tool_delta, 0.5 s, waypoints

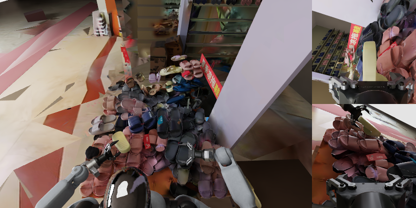R 181 936 456, -79 51 32, 10 -42 90, 102. L -232 948 509, 70 9 71, 14 95 -27, 102. Camera 1274, 2 71 70, 100 -3 0

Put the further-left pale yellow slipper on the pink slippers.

R500500500500500500500 L499500504499500500430
